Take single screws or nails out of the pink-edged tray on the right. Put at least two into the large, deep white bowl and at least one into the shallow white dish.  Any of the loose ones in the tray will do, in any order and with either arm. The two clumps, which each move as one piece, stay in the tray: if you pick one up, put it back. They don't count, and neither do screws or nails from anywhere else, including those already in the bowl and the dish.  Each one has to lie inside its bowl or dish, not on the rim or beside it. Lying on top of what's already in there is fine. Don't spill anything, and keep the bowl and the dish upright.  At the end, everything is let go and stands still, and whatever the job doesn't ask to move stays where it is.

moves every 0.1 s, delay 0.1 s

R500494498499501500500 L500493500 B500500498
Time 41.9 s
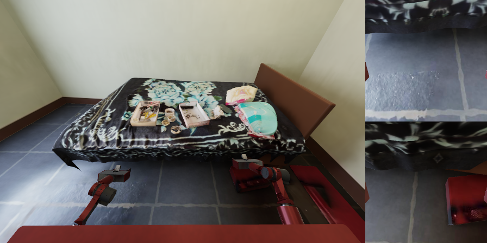C538 R603695388499568574600499503092e610658256 L395705374498567574600504499092e390660240 E500537

R499487498498502500500 L500484502
R499473494496503501500 L500473502
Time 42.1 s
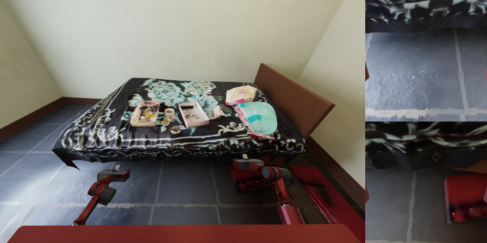C538 R604693386500569572600499501092e610658256 L395702373498567574600504500092e390660240 E500537

R499460491495505501500 L500463502
R501448487494507501500 L500460502
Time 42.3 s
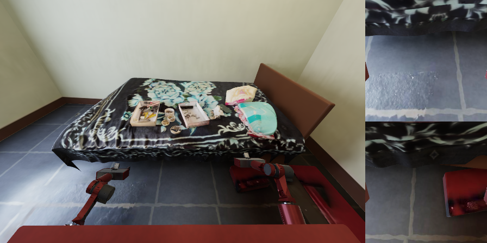C538 R605685384502573569600500497092e608657259 L395695373498567574600504500092e389660242 E500537

R501439484492507502500 L500459501
R500435485492507502500 L500459502
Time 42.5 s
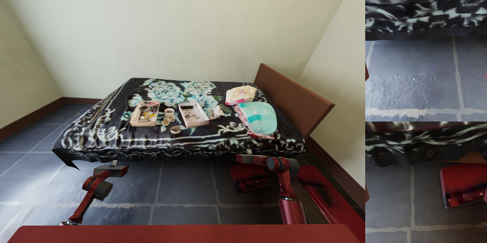C538 R605672380505577563600501491092e606655266 L395687373498567574600504500092e388660244 E500537

R500435485492508501500 L501459502
R501435484492508501500 L501460502
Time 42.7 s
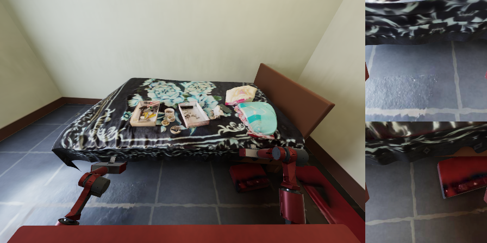C538 R606659376509582557599500485092e605652276 L395678373498567574600504500092e387659247 E500537

R501434485493508502500 L500460502
R501435485493508502500 L500469502
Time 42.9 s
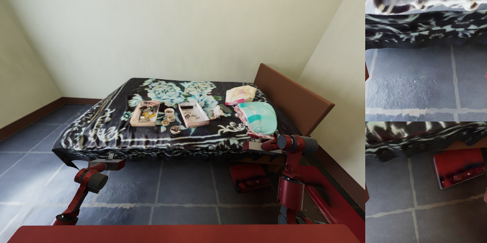C538 R606645372511585551598501478092e604645288 L395670373498567574600503500092e387659250 E500537

R501435485492507502500 L500479502
R501444487493507501500 L500489501
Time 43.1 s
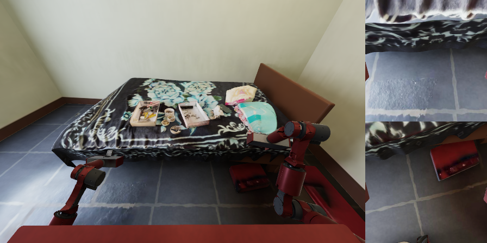C538 R606632368512589544596501472092e603636300 L395666373498567574600503500092e386658253 E500537

R501453490495506501500 L501495501
R500468494497504501500 L501497501
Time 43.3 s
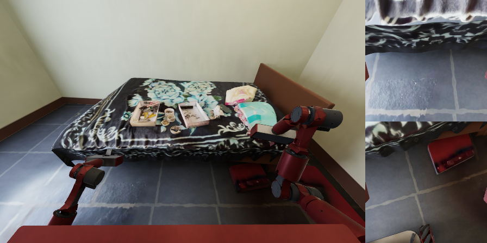C538 R607622365513591540595500468092e604628309 L395665374498567574600503500092e386658253 E500537

R500480497498502500500 L500497501
R499491499 L500498501
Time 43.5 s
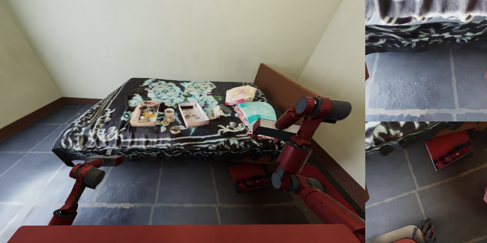C538 R607618364514592538594500466092e604624313 L395665374498567574600503500092e386658253 E500537

R499496501 L500497501
L500498501
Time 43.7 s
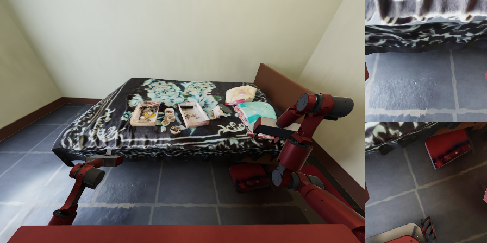C538 R607617364514592538594500466092e605623313 L395665374498567574600504499092e386658253 E500537

R499499501
hold
R498499501
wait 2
B505501502
B510502505
B515503507
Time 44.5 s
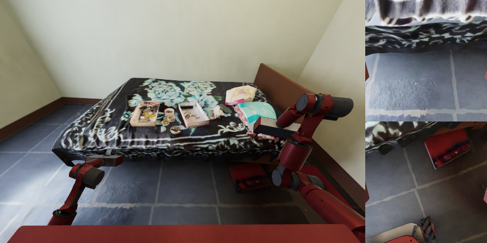C538 R607617365514592538594500466092e604623314 L395665374498567574600504499092e386658254 E500537

B518504508
B519505509
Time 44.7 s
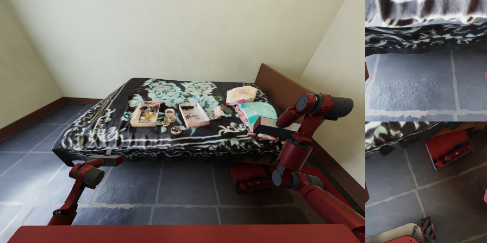C538 R606617366514592538594500466092e604623315 L394665375498567574600504500092e385658254 E500537

B519505510
B518505510
